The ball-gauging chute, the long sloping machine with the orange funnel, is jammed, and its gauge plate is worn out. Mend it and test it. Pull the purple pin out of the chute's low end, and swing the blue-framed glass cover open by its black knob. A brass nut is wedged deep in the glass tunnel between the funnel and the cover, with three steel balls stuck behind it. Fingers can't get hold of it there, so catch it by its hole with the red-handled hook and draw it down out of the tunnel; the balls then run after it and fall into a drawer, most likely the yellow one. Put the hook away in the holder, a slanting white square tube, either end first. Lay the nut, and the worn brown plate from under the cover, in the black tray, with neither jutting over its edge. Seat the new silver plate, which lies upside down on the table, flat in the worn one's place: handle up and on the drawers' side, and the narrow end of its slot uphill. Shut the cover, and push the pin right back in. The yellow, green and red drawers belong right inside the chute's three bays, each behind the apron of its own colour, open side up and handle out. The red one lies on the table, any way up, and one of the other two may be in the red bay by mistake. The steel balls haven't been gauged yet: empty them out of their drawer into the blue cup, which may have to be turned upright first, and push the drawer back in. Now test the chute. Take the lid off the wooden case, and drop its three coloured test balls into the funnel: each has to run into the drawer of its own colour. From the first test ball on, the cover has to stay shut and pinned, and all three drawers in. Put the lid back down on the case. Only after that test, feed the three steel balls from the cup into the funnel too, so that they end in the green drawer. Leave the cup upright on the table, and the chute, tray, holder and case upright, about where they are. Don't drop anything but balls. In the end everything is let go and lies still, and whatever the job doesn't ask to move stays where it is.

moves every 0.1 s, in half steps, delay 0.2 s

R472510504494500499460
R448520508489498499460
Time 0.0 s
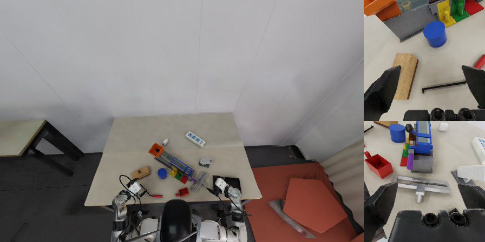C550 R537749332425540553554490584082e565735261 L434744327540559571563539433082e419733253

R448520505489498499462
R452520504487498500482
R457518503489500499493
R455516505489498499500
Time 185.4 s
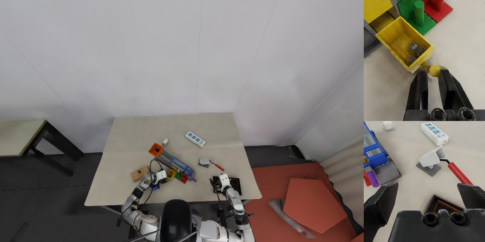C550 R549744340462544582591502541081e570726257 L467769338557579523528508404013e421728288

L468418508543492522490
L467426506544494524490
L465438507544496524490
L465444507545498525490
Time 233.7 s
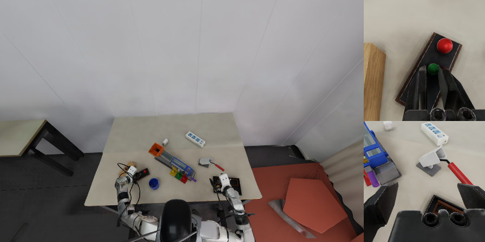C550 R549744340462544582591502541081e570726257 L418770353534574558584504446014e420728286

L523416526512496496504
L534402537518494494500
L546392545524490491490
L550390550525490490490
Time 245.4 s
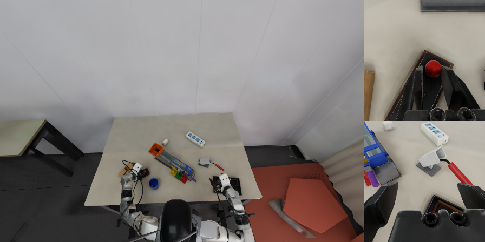C550 R549744340462544582591502541081e570726257 L426766358533574559585504447022e421729288

L523406533514504489490
L528398539516504488490
L529394543517504486490
L534396547519504485490
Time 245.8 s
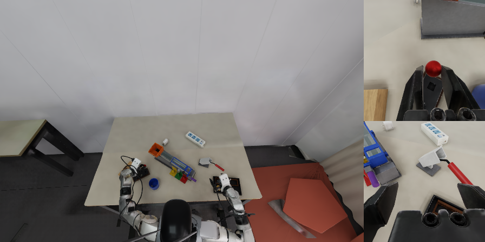C550 R549744340462544582591502541081e570726257 L430750364538567564583505445022e421724292

L535404548519502485490
L544420552519502482490
L548432554520500484490
L550454555522498483490
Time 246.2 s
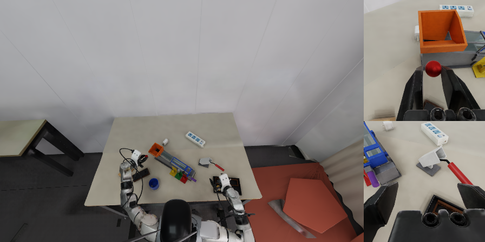C550 R549744340462544582591502541081e570726257 L437731373546553571583504444022e425719298

L548468551522496486490
L534478537517498489490
L529488531515498490490
L527496527515498493490
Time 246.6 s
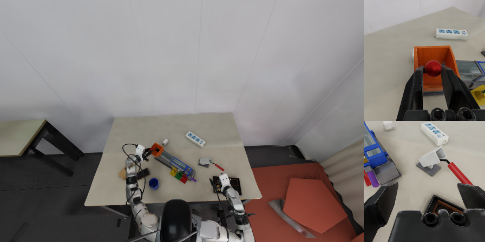C550 R549744340462544582591502541081e570726257 L445726381549542577584502445022e430719304

L531500527515498490490
L524500521512498493490
L520498515511498494490
L517496512509500495490
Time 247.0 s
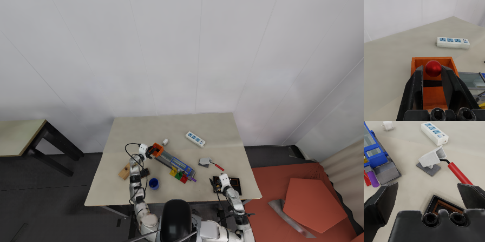C550 R549744340462544582591502541081e570726257 L449728386549534580585501447022e433721305

L517496509508500497490
L519498511508502497490
L519498511508502497490
L519500511508500497490
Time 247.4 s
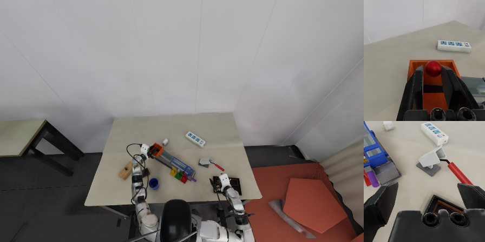C550 R549744340462544582591502541081e570726257 L451729387549531582586501449022e435722306

L515492509507500499490
L511490504507502499490
L507488502
L508490501
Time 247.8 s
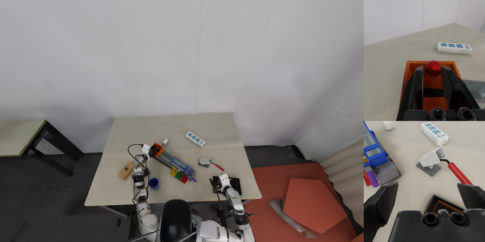C550 R549744340462544582591502541081e570726257 L452730388548529583586501449022e436723306

L508492501503502500515
L510488503504502502515
L508492501503502500511
L506496501
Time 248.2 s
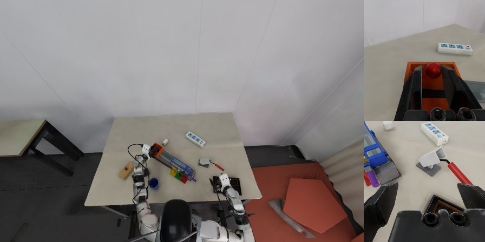C550 R549744340462544582591502541081e570726257 L452729389548528583586501449034e436723306

L504498499
hold
hold
hold
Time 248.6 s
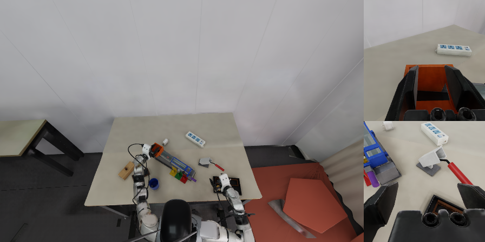C550 R549744340462544582591502541081e570726257 L453728389549527583586502448035e436723306

hold
hold
hold
hold
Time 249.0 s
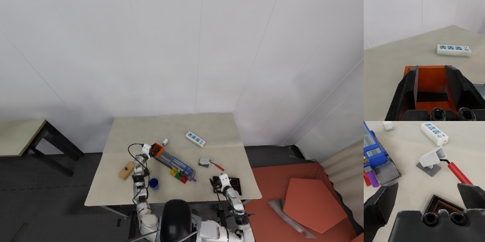C550 R549744340462544582591502541081e570726257 L453729389549527583586502448035e436723306

hold
hold
hold
hold
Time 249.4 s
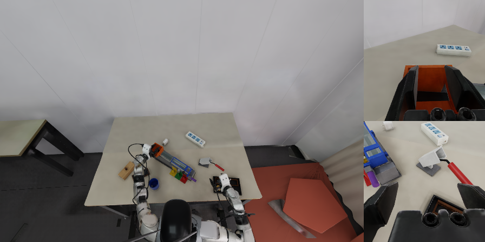C550 R549744340462544582591502541081e570726257 L453729389549527583586502448035e435724306

L479494486497494500500
L459488471493488498500
L439488461492480496495
L434490458492476493495
L438494463492476493500
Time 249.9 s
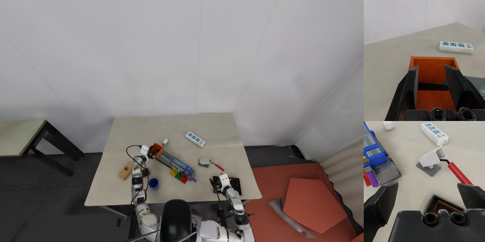C550 R549744340462544582591502541081e570726257 L447729385544531585589500454034e432726302

L436500464493476495500
L433510466492474496500
L429518464492472496500
L429520464493472498500
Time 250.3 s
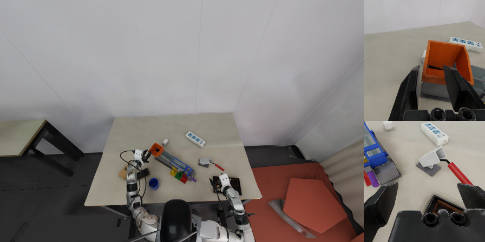C550 R549744340462544582591502541081e570726257 L436732378532536588595495468031e427730295

L429524464492472499500
L427524466493472501500
L427528466491472502500
L426532464492472503500
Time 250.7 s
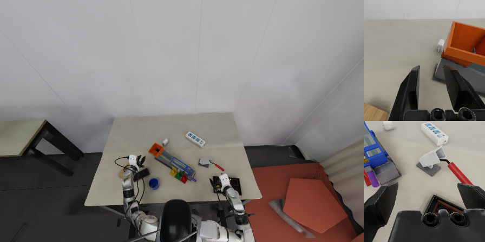C550 R549744340462544582591502541081e570726257 L425738372518541589598493484031e424733289

L429534464492474503500
L429534464492474503500
L429536464492474506500
L426538464491472507500
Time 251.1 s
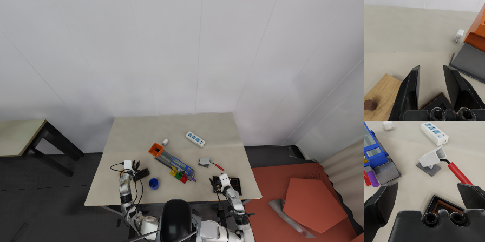C550 R549744340462544582591502541081e570726257 L414745366504547588600494499031e423735283

L427534466492474509500
L434530468493476508500
L441528470493478508500
L449522474493482508500
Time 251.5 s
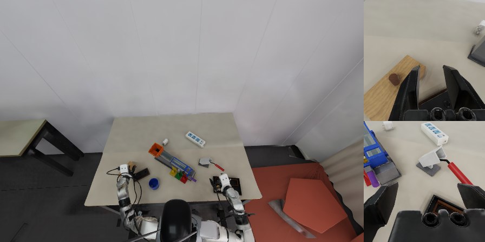C550 R549744340462544582591502541081e570726257 L404752361492552585599497512031e422737280

L456516479494486505500
L462514481494488505500
L464512483497488505500
L468510485497490505500
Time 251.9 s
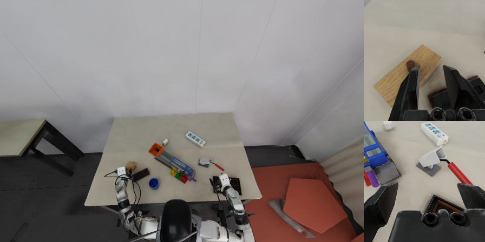C550 R549744340462544582591502541081e570726257 L398755358485554583598499519031e422738278

L470508485497490505500
L472508484497490505500
L472508484497490505500
L473508485497492505500
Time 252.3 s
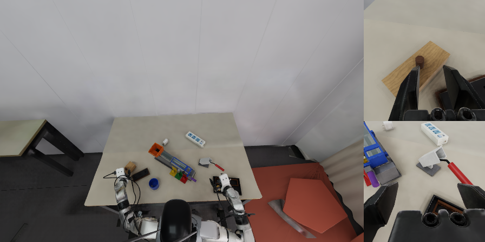C550 R549744340462544582591502541081e570726257 L395757356480555581597501523031e422738277

L479504489498494504500
L483504491
L485500491
L487500493
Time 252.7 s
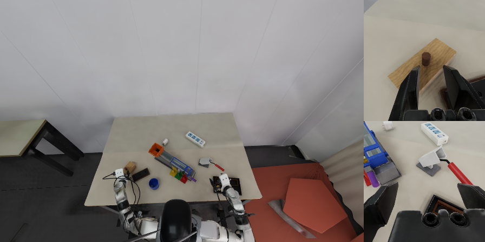C550 R549744340462544582591502541081e570726257 L394758356478556580597502525031e422738277

L487500493
L487500493
L489502493
L492500496
L496498498
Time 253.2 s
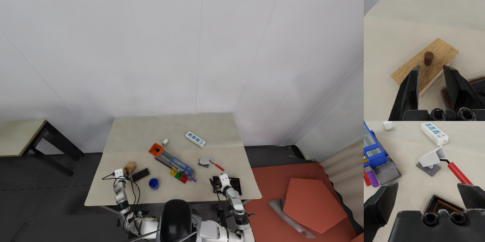C550 R549744340462544582591502541081e570726257 L393758355477556580597503526031e422738277

hold
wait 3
L497508512
L496516521
L494520525
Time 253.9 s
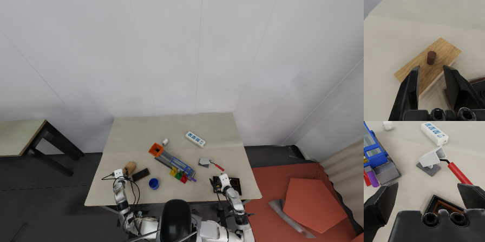C550 R549744340462544582591502541081e570726257 L392758355476556579596503527031e422737277

L497516515
L498514514
L500512516
L501510517
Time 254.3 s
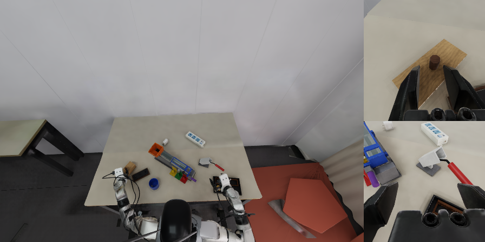C550 R549744340462544582591502541081e570726257 L390761358475556579596503528031e422737281

L500512516
L501510512
L501508512
L503506513
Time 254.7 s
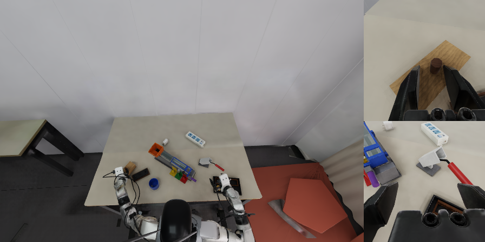C550 R549744340462544582591502541081e570726257 L390762360475556579596503528031e423736283

L503504510
L504504505
L505502503
L505500503
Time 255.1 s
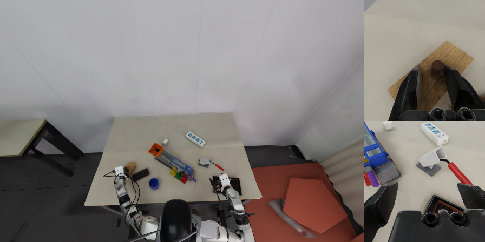C550 R549744340462544582591502541081e570726257 L389763361475556579596503528031e423735284

L505500503
L505500503
L505500503
L502500503
L502498503
hold
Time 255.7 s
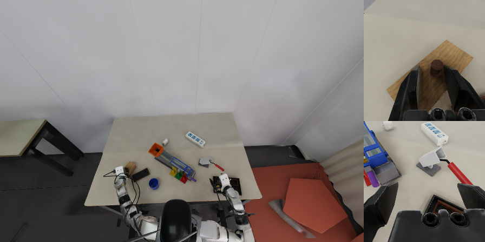C550 R549744340462544582591502541081e570726257 L390763361475556579596504527031e423735284

hold
L500502500499502498469
L500502500499502498469
L499502498500500500483
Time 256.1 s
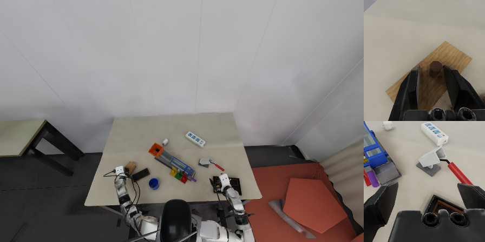C550 R549744340462544582591502541081e570726257 L390763362476556580596504527018e423735284

L499502498500500500487
L499500498500500500487
L500502500500500500487
L499500498
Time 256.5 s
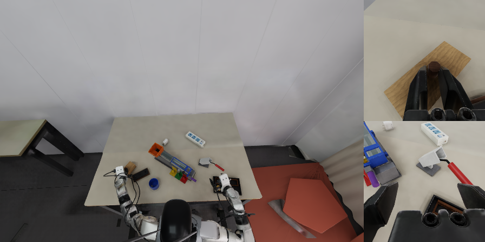C550 R549744340462544582591502541081e570726257 L390763362477556580597504526014e423735285

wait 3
L500486500
L503470500500502500490
L511462504500512500490
L517460509503520500490
L529474511504530499490
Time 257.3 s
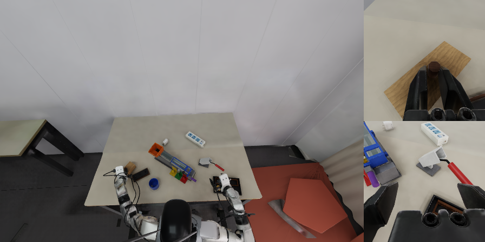C550 R549744340462544582591502541081e570726257 L390760361477557579597504524014e422734284

L538484513504538499490
L539488510504540499490
L533488507501538502490
L522492503501528502490
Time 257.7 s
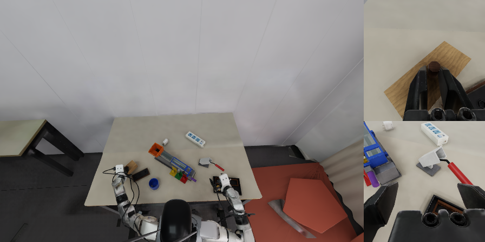C550 R549744340462544582591502541081e570726257 L396757363495555583600502505014e421731285

L518494501501522502490
L517494499501520502490
L517492499501522502490
L513492500501518502490
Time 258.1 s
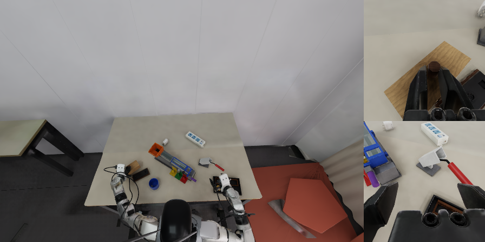C550 R549744340462544582591502541081e570726257 L400757363508556583599502489014e420729286

L513494500501518502490
L513494497500518503490
L507494499500512503490
L503496500501506502490
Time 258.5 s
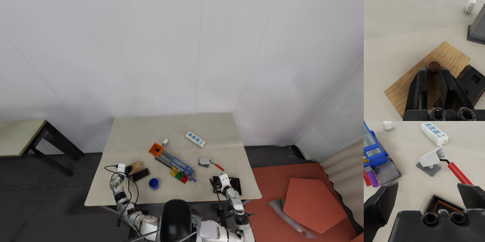C550 R549744340462544582591502541081e570726257 L403756362517556581598502478014e420728288

L501494502
L500492503
L500492503
L500494503
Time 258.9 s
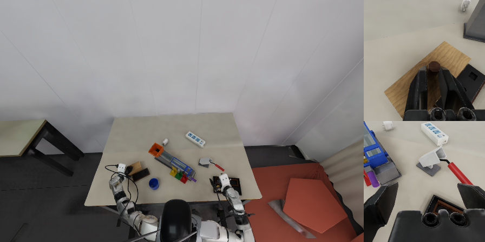C550 R549744340462544582591502541081e570726257 L404756362518556581597503476014e420727288

L500494503
L500496503
hold
hold
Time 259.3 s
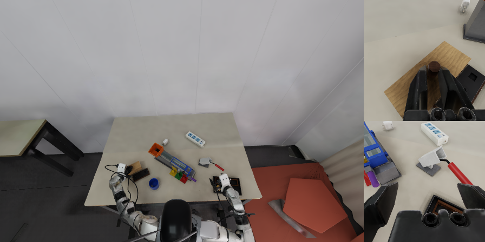C550 R549744340462544582591502541081e570726257 L404756362519556581597503476014e420727288

hold
hold
L520500490
L537498479500500503490
L559490474
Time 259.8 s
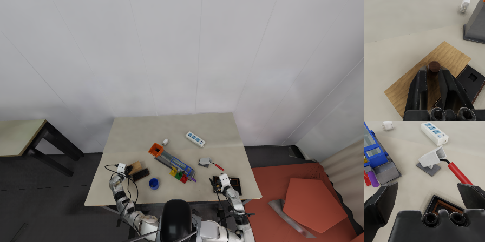C550 R549744340462544582591502541081e570726257 L404757361518557580597503476014e420728286

L562480482
L546482487
L536486487
L527490486
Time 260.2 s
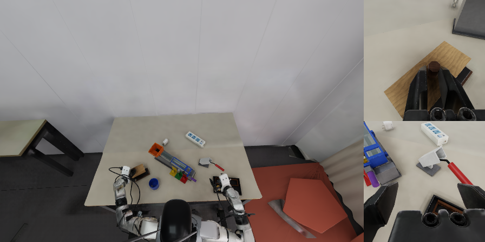C550 R549744340462544582591502541081e570726257 L413757356519557580597504474014e419733278

L527494486502498499490
L515496490
L508502494
L502506496
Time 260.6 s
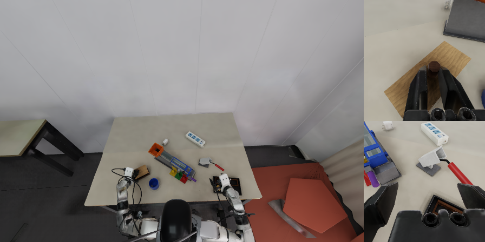C550 R549744340462544582591502541081e570726257 L418756355519557580596505474014e419735274

L498508497
L496508498
L496510498
L495516497
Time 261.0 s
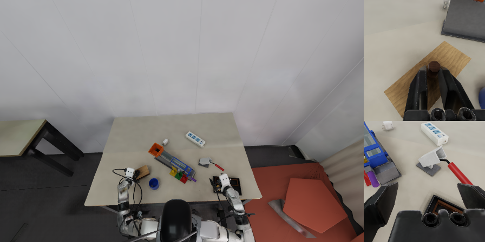C550 R549744340462544582591502541081e570726257 L419756354519556581597504474014e420736274

L495518497
L495518497
L495514497
L495510497
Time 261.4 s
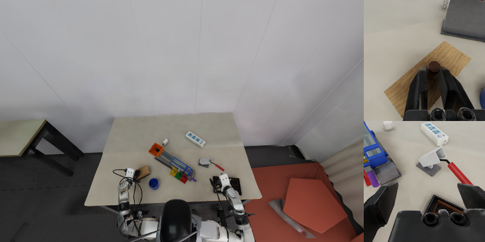C550 R549744340462544582591502541081e570726257 L419758354519556581597504474014e420736274

L493510495
L493510495
L493510495
L493510495497498500516
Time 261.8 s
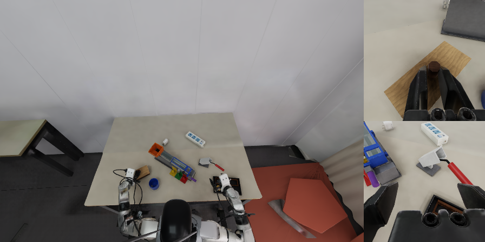C550 R549744340462544582591502541081e570726257 L419758355519555581596505474014e420737273

L493510495497498500516
L496506495497498500513
L501494502
L502494503
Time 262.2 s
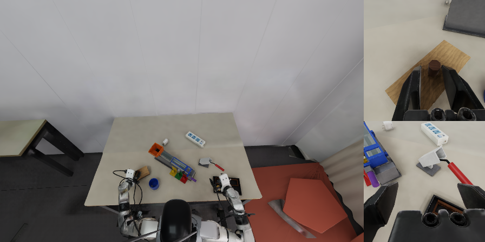C550 R549744340462544582591502541081e570726257 L418760354518557580597504475028e420737273

L502494503
L501496502
L501496502
L500496503
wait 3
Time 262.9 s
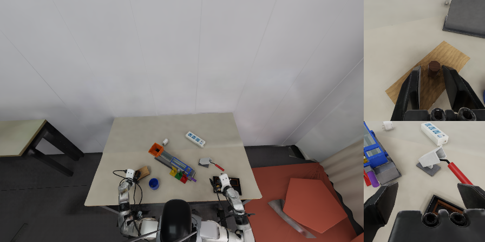C550 R549744340462544582591502541081e570726257 L418760354518556581597504475028e420737273

hold
L497488487
L496474475
L515462458503508498540
L535458450508514494540
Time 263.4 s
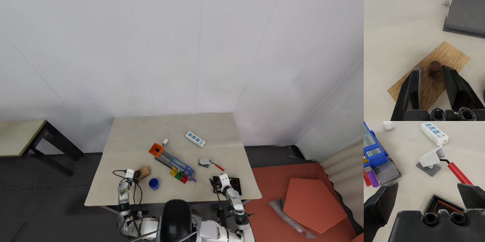C550 R549744340462544582591502541081e570726257 L417758352517557580597505476028e420737271

L554462445514518492540
L563464448518518491521
L561470452517518489509
L559484451518516491500
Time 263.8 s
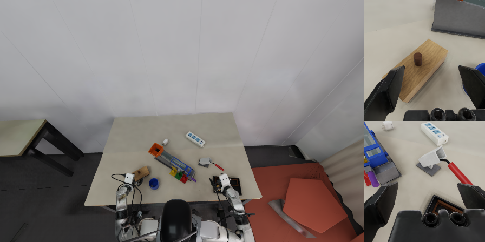C550 R549744340462544582591502541081e570726257 L424754342526552581595503468080e420737262

L558504447518514491500
L552512449518512491500
L541524458516508495500
L532536467513506497500
